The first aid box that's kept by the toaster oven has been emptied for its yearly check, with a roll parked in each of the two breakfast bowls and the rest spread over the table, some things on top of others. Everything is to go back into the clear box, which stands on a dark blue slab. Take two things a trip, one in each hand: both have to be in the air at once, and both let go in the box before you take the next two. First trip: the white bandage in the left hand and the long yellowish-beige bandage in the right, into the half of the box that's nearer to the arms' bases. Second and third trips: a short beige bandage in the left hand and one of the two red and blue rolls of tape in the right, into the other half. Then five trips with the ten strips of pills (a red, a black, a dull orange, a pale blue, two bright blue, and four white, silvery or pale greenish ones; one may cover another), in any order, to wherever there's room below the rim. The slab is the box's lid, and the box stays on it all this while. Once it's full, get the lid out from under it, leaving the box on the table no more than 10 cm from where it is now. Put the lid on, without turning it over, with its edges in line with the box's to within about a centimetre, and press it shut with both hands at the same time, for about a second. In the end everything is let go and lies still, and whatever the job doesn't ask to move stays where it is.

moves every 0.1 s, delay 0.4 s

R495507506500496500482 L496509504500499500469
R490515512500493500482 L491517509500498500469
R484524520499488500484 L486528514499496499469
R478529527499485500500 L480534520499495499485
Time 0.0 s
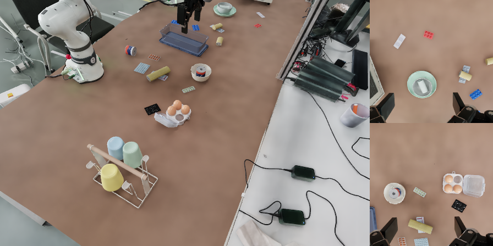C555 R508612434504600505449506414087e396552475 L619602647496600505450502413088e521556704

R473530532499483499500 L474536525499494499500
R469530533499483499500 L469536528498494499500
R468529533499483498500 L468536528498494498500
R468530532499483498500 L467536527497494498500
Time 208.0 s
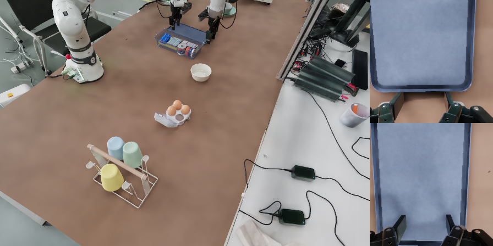C555 R490714612500600499453500412065e432590523 L552717579500600500550500586066e552589681

R471500517500505501500 L500498498
R477500512500504501500 L500498499
R482504508500504500500
R487508504500504500500
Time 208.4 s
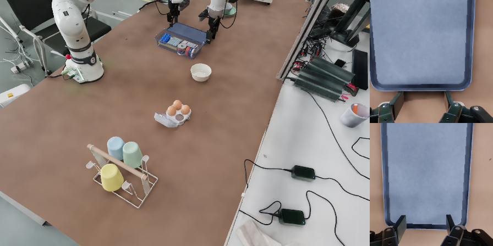C555 R485711617500600500453500412065e431589524 L552717579500600500550500587066e552589681

R489510503500504500500
R494513500500503500500
R498514499500503500500
R501515498500503500500
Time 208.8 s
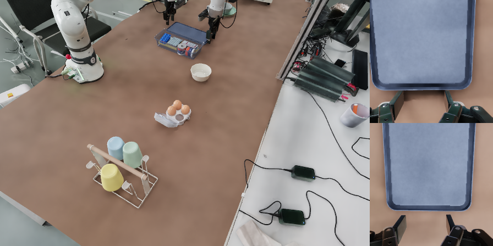C555 R479711622500600500452500412065e429589527 L552716579500600500550500586066e552589681

R502514499501503500500
R503513500501503500500
R503513501502503499500
R503511502502502499500
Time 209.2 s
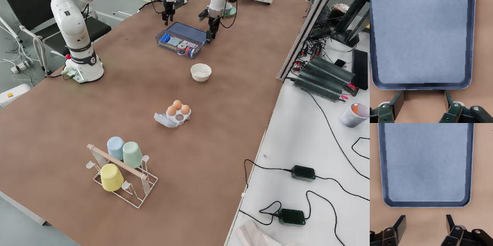C555 R477713622499600499451499413065e429590527 L552716579500600500550500586066e552589681

R502509503
R501508503
R501507503
R501506503
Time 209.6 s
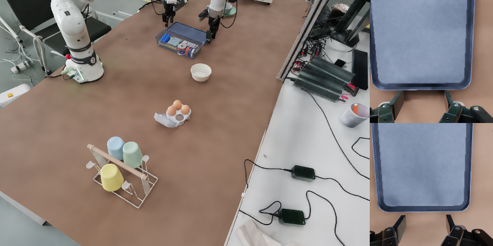C555 R478715621499600498451498413065e429591528 L552716579500600500550500586066e552589681

R501506502
R500504501
R499502500
hold
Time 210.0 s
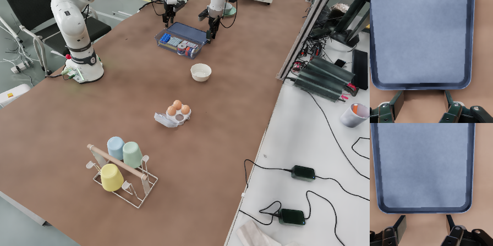C555 R478716621499600499451499413065e430591528 L552716579500600500550500586066e552589681

hold
hold
hold
hold
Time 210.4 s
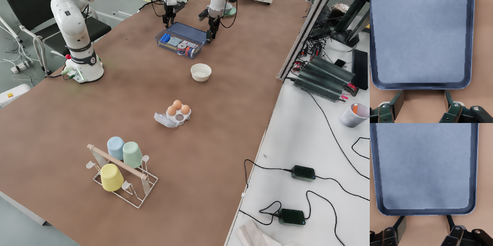C555 R478717622500600500450500414065e430592528 L552716579500600500550500586066e552589681

hold
hold
hold
hold
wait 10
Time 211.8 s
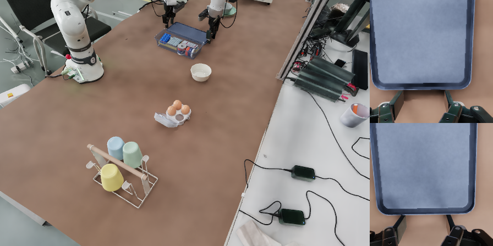C555 R478717621500600500449500414065e429591528 L552716579500600500550500587066e552589681

R503501499 L499501500
R505501498 L498502500
R507501497 L496503502
R508501496 L494503503
R511501496 L490504505
R514501494 L487504507
R517501492 L484505509
R519501490 L481505510
